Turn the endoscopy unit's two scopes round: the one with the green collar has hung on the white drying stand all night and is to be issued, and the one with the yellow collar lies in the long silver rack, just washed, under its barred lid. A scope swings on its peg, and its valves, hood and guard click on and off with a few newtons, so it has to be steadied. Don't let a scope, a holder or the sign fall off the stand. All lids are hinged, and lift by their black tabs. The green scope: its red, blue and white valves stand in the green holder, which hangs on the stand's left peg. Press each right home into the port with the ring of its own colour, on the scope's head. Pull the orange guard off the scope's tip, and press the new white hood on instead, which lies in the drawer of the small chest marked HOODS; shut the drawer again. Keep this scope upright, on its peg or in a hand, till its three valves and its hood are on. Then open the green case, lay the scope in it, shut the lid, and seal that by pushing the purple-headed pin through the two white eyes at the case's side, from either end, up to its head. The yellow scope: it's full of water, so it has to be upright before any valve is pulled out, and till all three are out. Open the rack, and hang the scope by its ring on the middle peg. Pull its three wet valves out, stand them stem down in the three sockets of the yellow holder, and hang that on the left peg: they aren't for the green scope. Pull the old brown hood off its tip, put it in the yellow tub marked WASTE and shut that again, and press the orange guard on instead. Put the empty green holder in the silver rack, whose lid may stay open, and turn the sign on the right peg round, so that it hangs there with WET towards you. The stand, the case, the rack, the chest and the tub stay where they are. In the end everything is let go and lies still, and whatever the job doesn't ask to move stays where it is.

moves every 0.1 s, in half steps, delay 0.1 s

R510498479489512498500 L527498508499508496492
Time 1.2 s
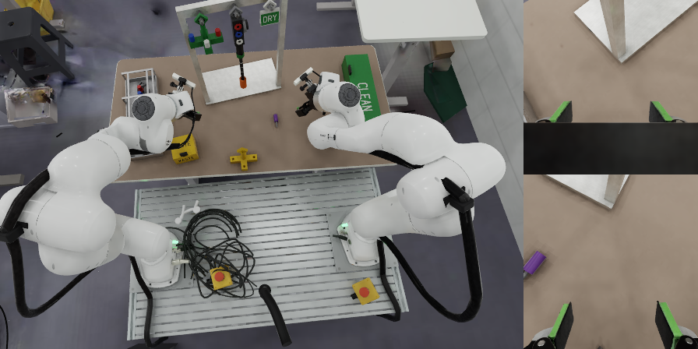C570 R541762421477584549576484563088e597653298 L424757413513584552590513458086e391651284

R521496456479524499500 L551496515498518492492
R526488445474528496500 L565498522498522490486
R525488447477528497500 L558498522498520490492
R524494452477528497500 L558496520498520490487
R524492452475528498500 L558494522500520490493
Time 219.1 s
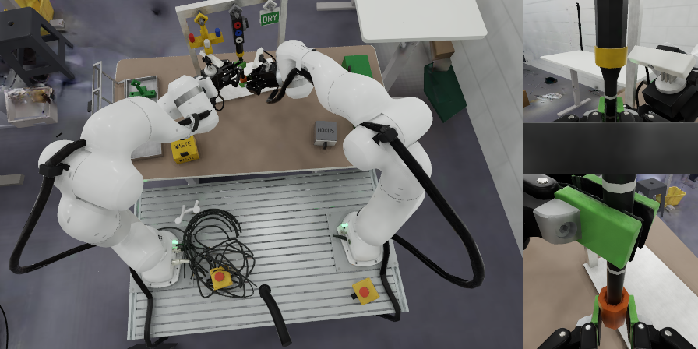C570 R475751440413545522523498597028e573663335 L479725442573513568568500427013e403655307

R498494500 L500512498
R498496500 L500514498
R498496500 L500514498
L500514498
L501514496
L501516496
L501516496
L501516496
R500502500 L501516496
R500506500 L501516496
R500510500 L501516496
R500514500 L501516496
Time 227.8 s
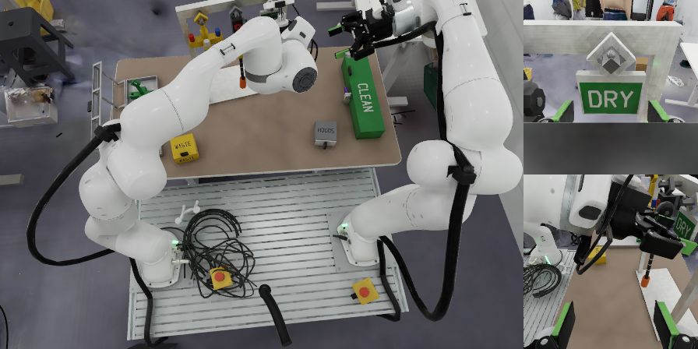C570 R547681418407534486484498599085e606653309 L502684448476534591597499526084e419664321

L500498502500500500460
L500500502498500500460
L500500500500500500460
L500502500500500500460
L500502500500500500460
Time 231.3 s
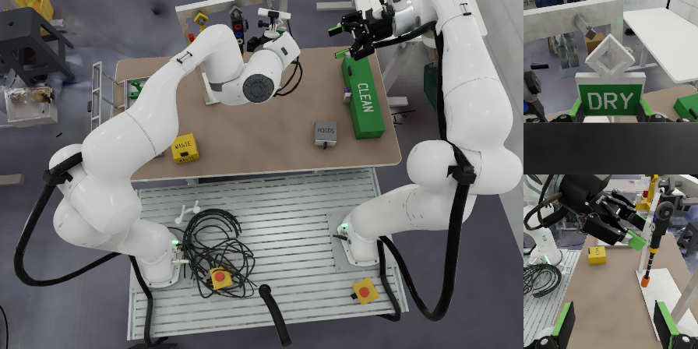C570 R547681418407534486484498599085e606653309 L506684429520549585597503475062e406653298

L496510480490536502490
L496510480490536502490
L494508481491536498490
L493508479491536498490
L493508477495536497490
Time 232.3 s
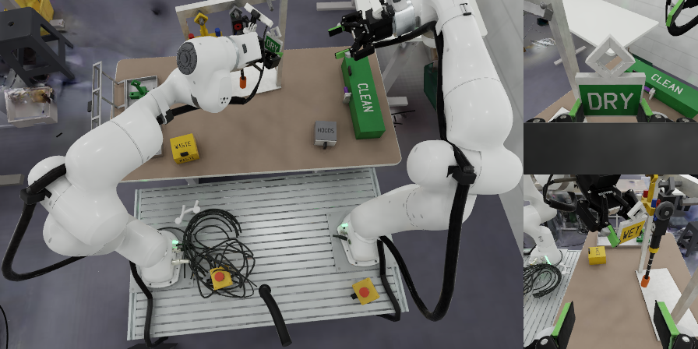C570 R546681418407534486484498599085e605653308 L505687420566555552563498423062e399652292

R441500491 L492502483504530489490
R437500492 L495504487503522493490
R445500492 L493502487502522491490
R444498490 L493500485506524490490
R442498491 L491500488506522488490
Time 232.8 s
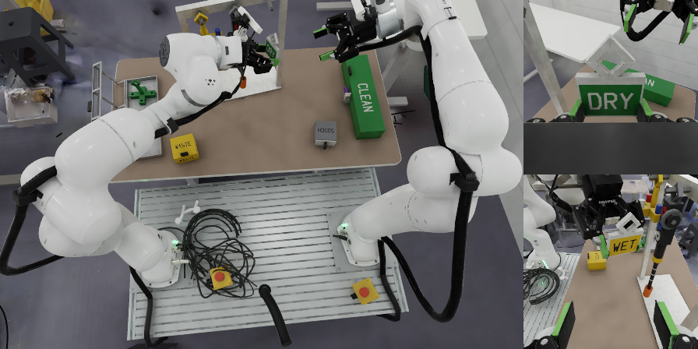C570 R532681415407534485484498599085e605653306 L504688417579548538545497411062e396652292

R441500493 L491504488504520491490
R447498494 L493504485506522490490
R447500492 L491502488506520490490
R470500496 L494502493503510493490
R481498498 L497502495501508496490
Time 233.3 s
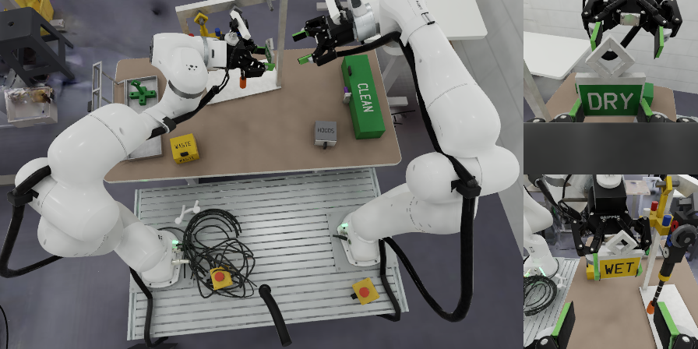C570 R519681413407534486484498599085e604653305 L503688414588540526529498404062e395652293

R477498497 L496504493501510496490
R470500496 L493504495501510496490
R477500497 L494504499502508498490
R485498499 L498502498502506498490
R485498499 L496502499502504498490
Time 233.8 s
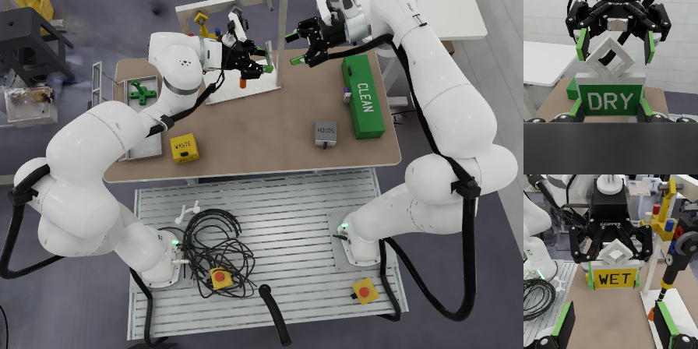C570 R514681412407534486484498599085e603653305 L503688412591537519521499402062e394652293

R483500498 L494502499502504498490
R485500499 L495504497502504498490
R485500499 L494504499500504498490
R492498500 L496504501
R496500501 L496502501
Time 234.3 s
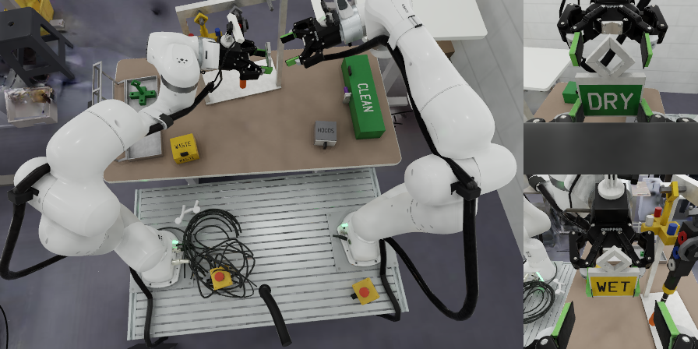C570 R510681411407534486484498599085e603653305 L503688412592535516517499401062e394652294

L496502501
L496504501
L498504500
hold
hold
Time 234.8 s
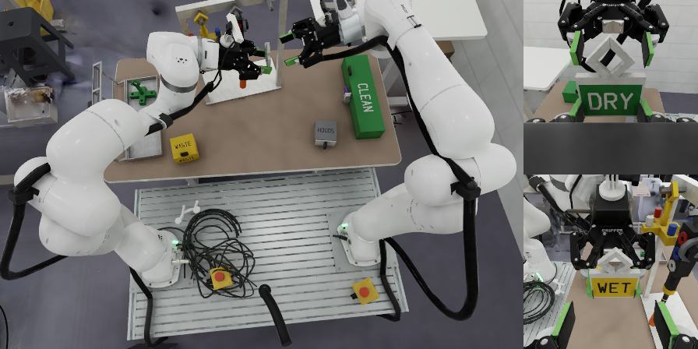C570 R510681412407533486484498599085e602653306 L503689412592535516517499401062e394652294

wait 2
R481500498498498502500
R464500496497498505500
R465502498
R476502501
R481496498
R479498499498502500500
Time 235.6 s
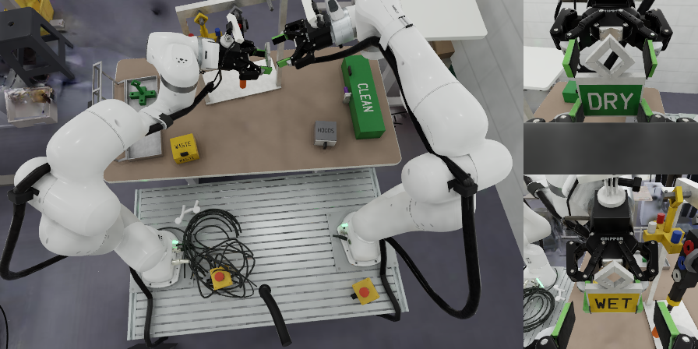C570 R503681411406531484483499599085e601653307 L503689412592535516517499401062e394652294

R482500500
R487500499
R485500497
R483500498
R487500499
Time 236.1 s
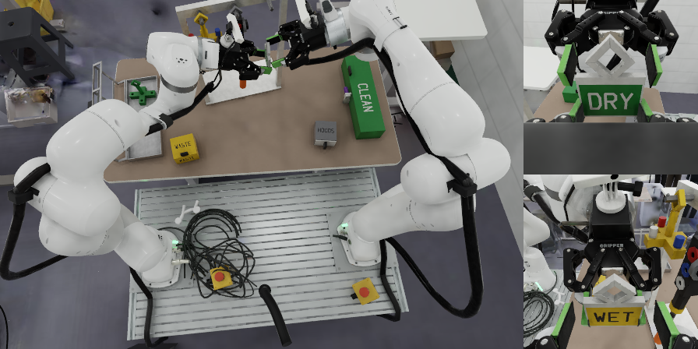C570 R499681410406531485484500599085e600653307 L503689412592535516517499401062e394652294

R494500501500500500460
R498500500500500500460
R498500500500500500460
R498498500500500500460
R498498500500500500460
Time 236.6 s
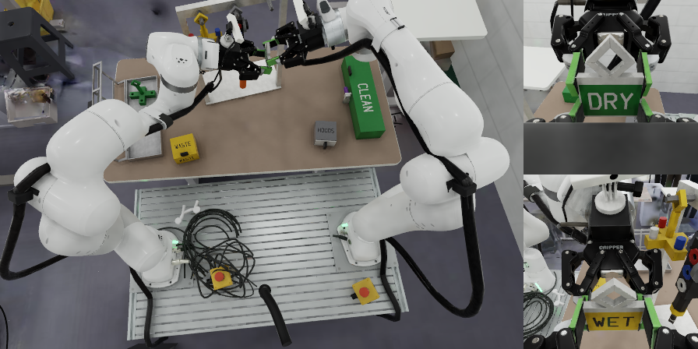C570 R499681410406531485484500599062e600653307 L502689412592535516517499401062e394652294

R498498500500500500460
R498500500500500500460
R500500500
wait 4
L500500500500502500518
L500500500500502500518
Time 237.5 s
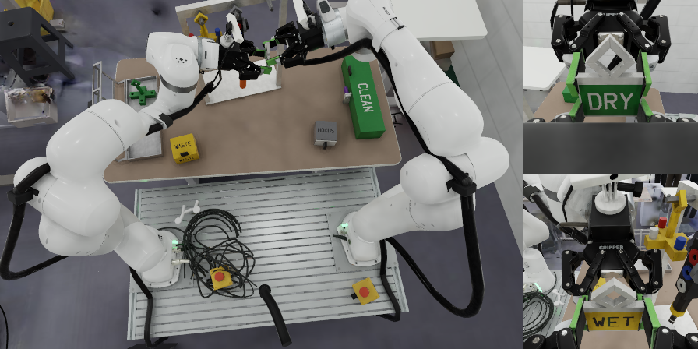C570 R499681410406531485484500599062e600653307 L502689412592535516517499402062e394652294

L500500500500502500518
L498500502502500500511
hold
hold
hold
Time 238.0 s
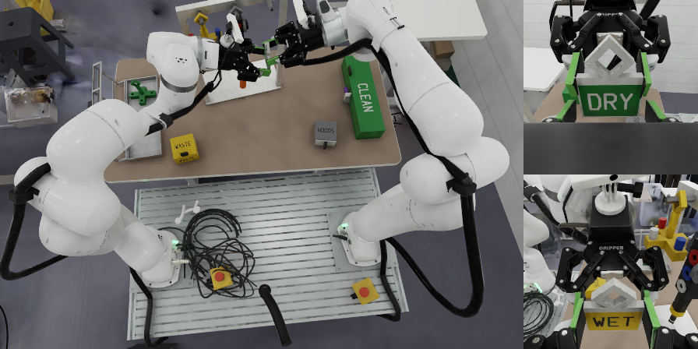C570 R498681410406531485484500599062e600653307 L503689412592535515517500401080e393652293

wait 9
L472500496
L442500491
L426506480498496502500
L433514474497494507500
L443520474496492509500
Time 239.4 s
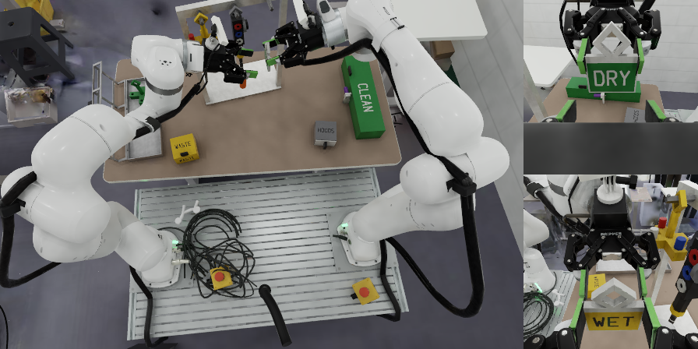C570 R499681410406531485484500599062e600653307 L490690409592536518519499402080e388652287

L441518476495492507500
R493496506498514492490 L437518475495490507500
R487494513494528483490 L439520475498490509500
R482490510495534479490 L439518475498492509500
R482494510493532479490 L439518477495492507500
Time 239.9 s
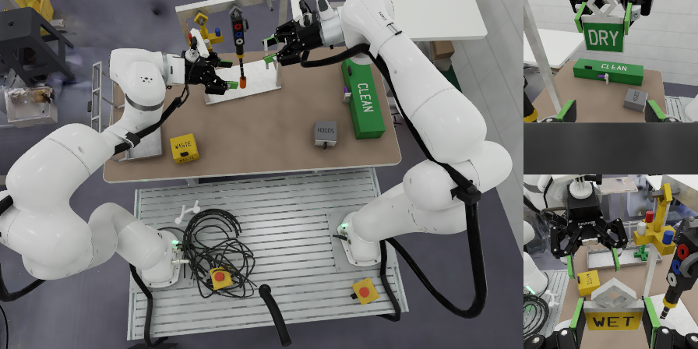C570 R496679412409541501503505600062e601653302 L472695402587543524528498404080e379653274

R486498518493534479490 L437518477496490509500
R485496516495532479490 L439518475498492509500
R485490514496532480490 L439518475498492509500
R487492515493534479490 L437520475495490507500
R486494518493534479490 L437518475495490507500
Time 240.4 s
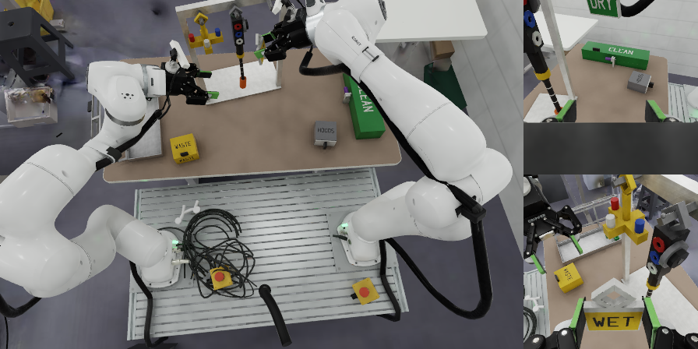C570 R493678416422558524534507594062e599653297 L455700396582549530536497407080e375657262

R483492514493532479490 L438516473498492509500
R488492519494532481490 L439518475496492509500
R488492521496534482490 L439518475496490509500
R490490519499532486490 L437518475496490509500
R491492516499532488490 L437518475496492509500e496524454
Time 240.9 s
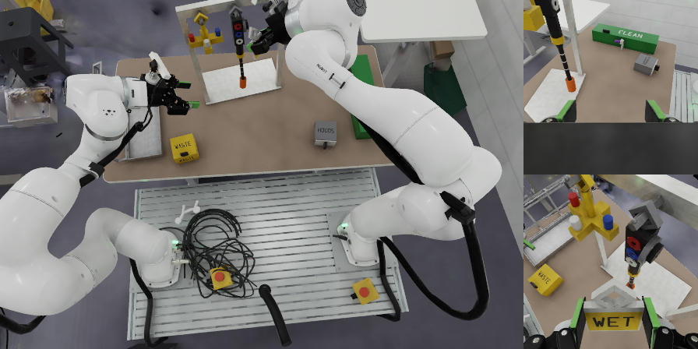C570 R490677420442570542561504579062e594653297 L439704390576555535544497410080e374662249

R499492521502532489490 L437518475495492507500e497524458
R501492522504530491490 L437518477497492507500
R502492520507530496490 L437518475498490509500
R509492521510530500490 L437516475496490509500
R517494523518528506490 L437516475496492509500
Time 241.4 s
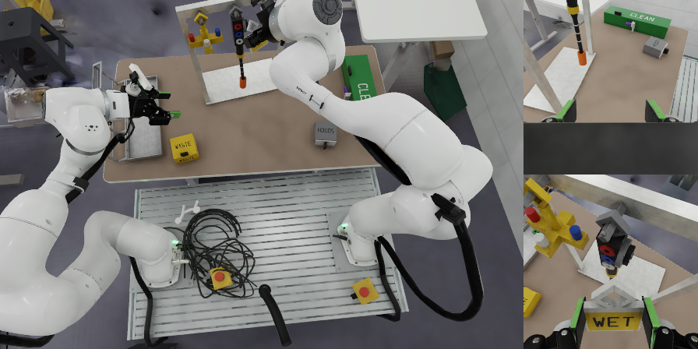C570 R491675425458571557579498561062e590654295 L424708385570560539551498414080e375668240

R526494523523526509490 L437518475495492507500
R532498522527524512490 L435518476495490507500
R532498522528524514490 L437518475498490509500
R534496521528524514490 L437518475496490509500
R532496522528526514490 L437518475495490507500
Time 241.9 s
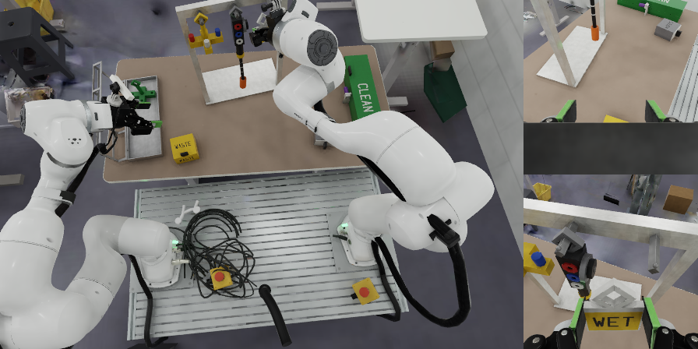C570 R500674431467551580592496540062e587655287 L408713379563565543558499418080e380673232

R515496511516514509490 L462510484497494505500
R510500508512508506490 L466508487499496504500
R510492510510508508490 L464512488497496507500
R515494511513512505490 L456512485497494505500
R502500502507506503490 L477506489
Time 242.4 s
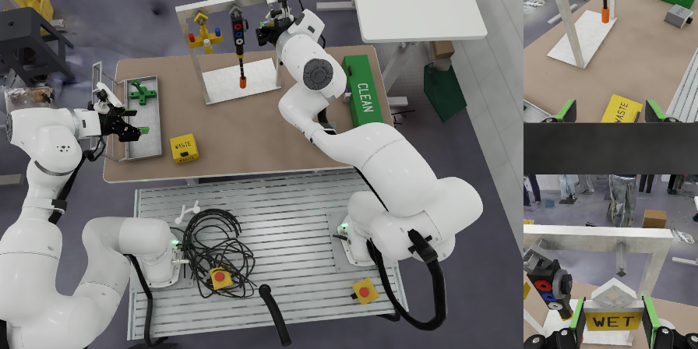C570 R505674434475537589596497528062e581658281 L397716375558568544561499421080e384675228

R500494500505502503490 L480504492499496504500
R501496504503502503490 L478506493499496504500
R503498503 L475504491
R500498500504502501490 L482506492498498502500
R500496500 L484504493
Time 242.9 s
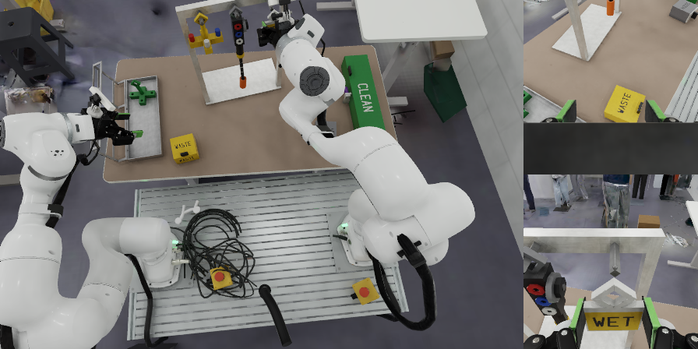C570 R506673435476535591597498526062e577659279 L393717373556569545563500422080e386677227

L484504493499496504500
R498496502503502503490 L482502494
R498494500 L484504493
R498496500 L489504496
L493502497
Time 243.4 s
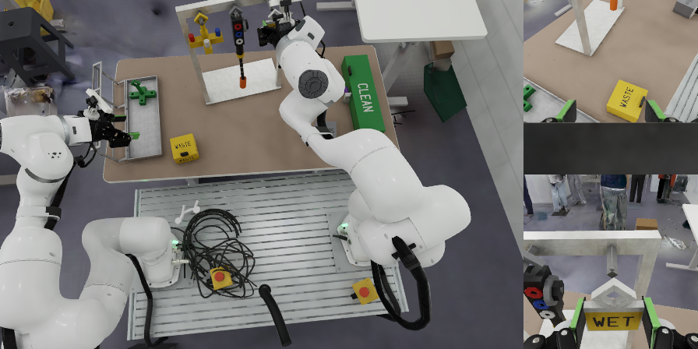C570 R506673435477534591597499525062e576660279 L390718372555570546564500423080e387677226

hold
hold
hold
hold
hold
hold
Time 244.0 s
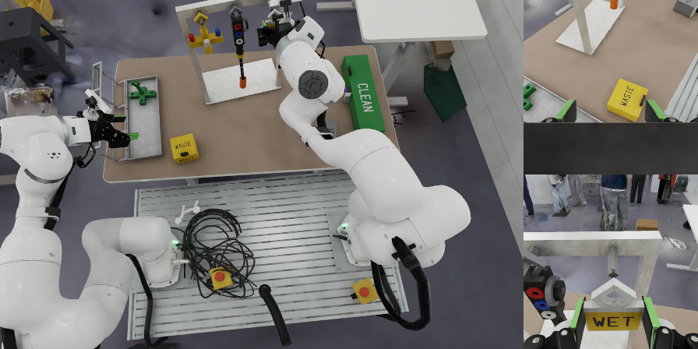C570 R506673435477533591597499525062e576660280 L390718372554570546564500423080e387677226

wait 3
R498502511
R496504519
R494506526
R494506526
R492502520
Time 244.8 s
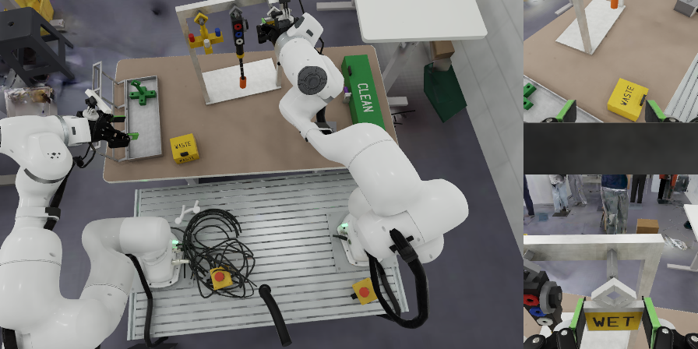C570 R505674440477533591597499525062e575659283 L390718372554570546564500423080e388677226

R494500518
R494498518
R496500517
R494500518
R494502518
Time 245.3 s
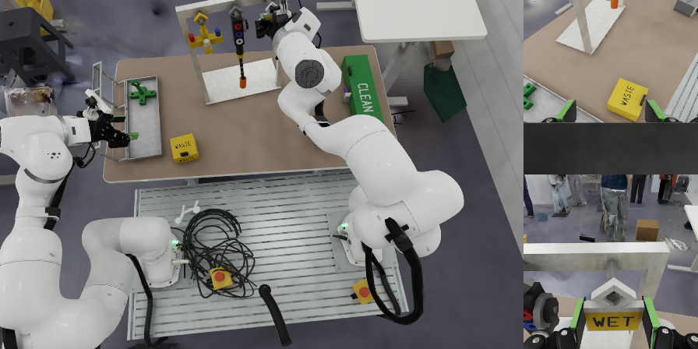C570 R503674444477533591597499525062e573658288 L390718372554570546564500423080e388677226

R494500518
R496500517
R496500517
R495502515
R494500512
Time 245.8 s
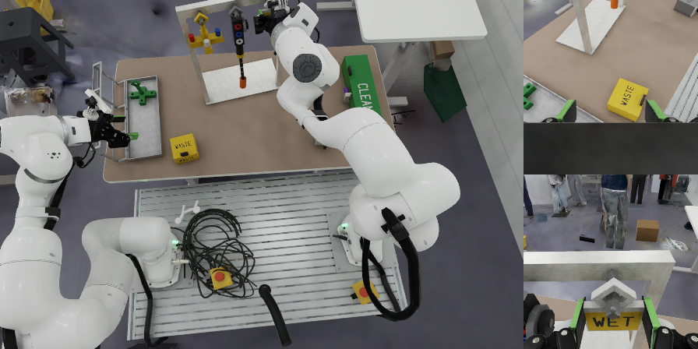C570 R503674448477533591597499525062e572658291 L390718372554570546564500423080e388677226

R497504505
R498508500
R500512500
R500512500
R500508502
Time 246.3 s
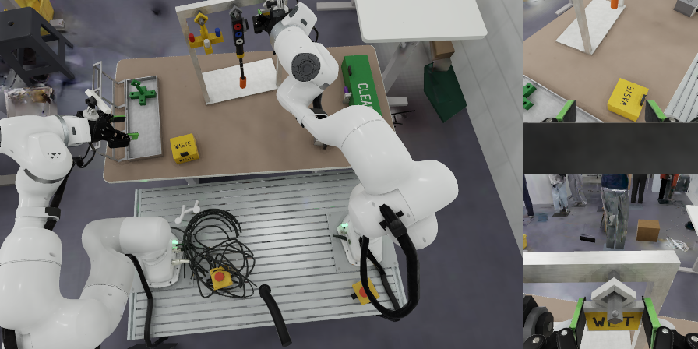C570 R502676449476534591597499525062e572658292 L390718372554570546564500423080e388677226

R500502500
hold
hold
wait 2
R502502500502500500526
R502502500502500500526
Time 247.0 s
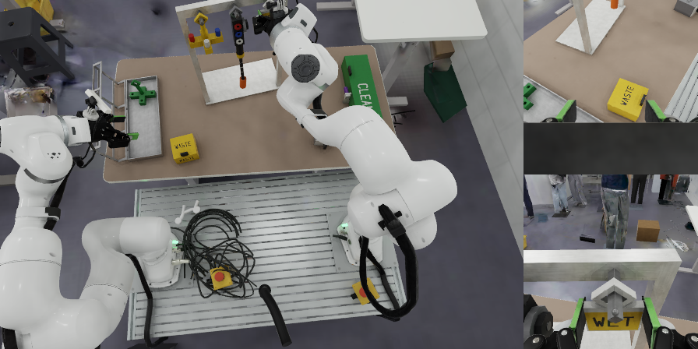C570 R502676448477533592597499525065e571658292 L390718372554570546564500423080e388677226

R500502500502500500526
R500500500500500500520
R500498500500500500510
hold
hold
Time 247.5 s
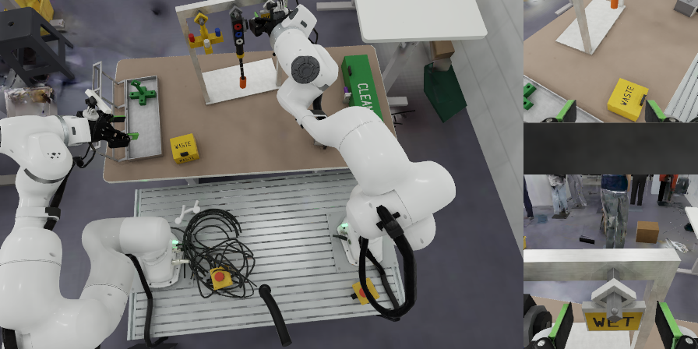C570 R502676449477532592597499525088e571658292 L390718372554570546564500423080e388677226

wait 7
R500502500
hold
hold
R505490478
R512482454
R523480437
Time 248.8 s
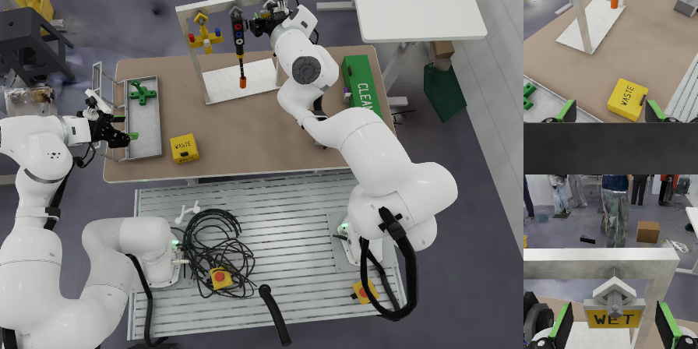C570 R504673443476532592597499526088e574659287 L390718372554570546564500423080e388677226

R527486438
R542492449
R548498460
R546502467
R535500472
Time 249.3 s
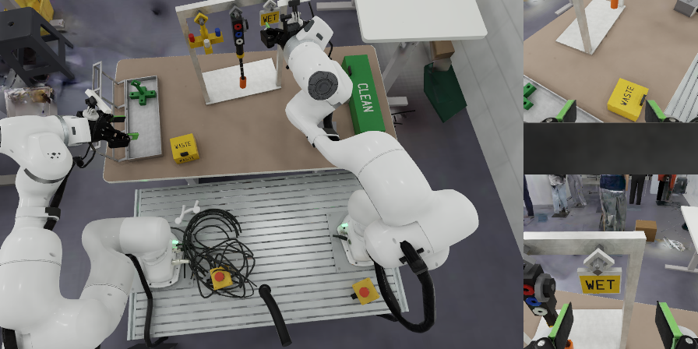C570 R513672432477533592597499525088e580660275 L390718372554570546564500423080e388677226

R528498477
R525500482
R519502485
R516500488
R514498489
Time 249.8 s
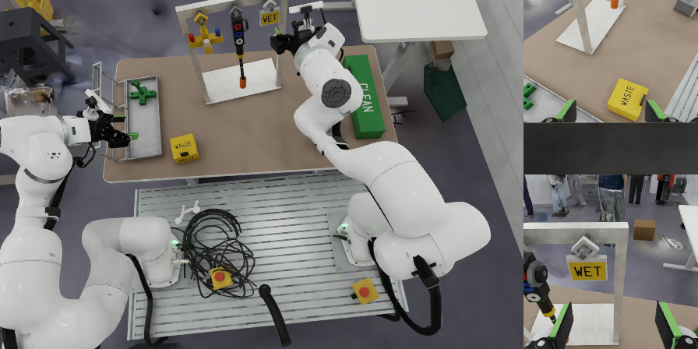C570 R518672428477533592597499525088e585661270 L390718372554570546564500423080e388677226

R514498491
R514500491
R514500489
R510500491
R505498495
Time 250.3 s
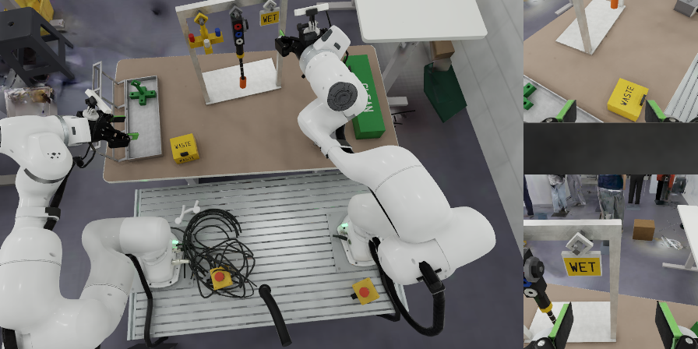C570 R521672426476533592597499525088e587662268 L390718372554570546564500423080e388677226

hold
hold
hold
hold
hold
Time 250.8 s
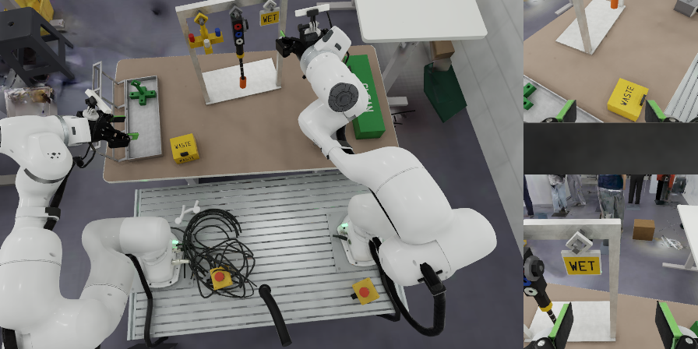C570 R521672426476533592597499525088e587662268 L390718372554570546564500423080e388677226

hold
hold
hold
hold
hold
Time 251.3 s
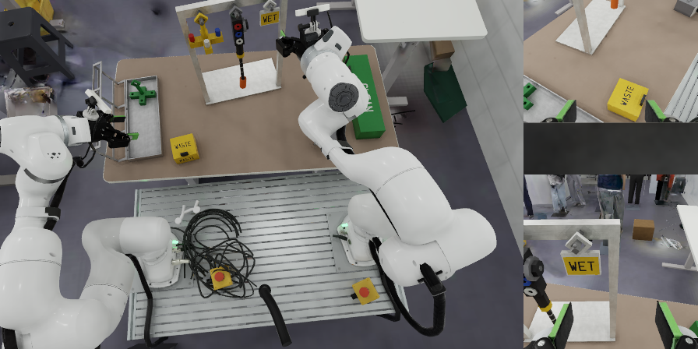C570 R521672426477533592597499525088e587662267 L390718372554570546564500423080e388677226

hold
hold
hold
hold
hold
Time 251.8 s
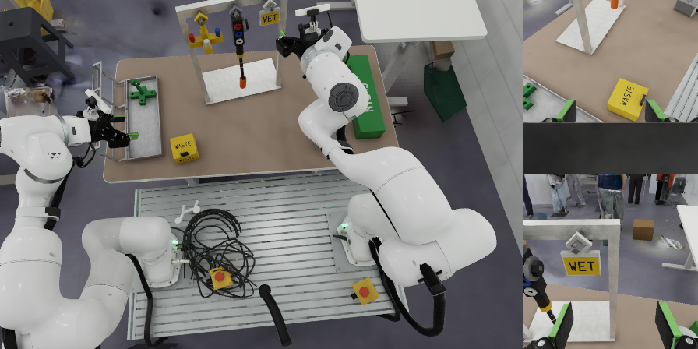C570 R521672426477533592597499525088e587662267 L390718372554570546564500423080e388677226

done
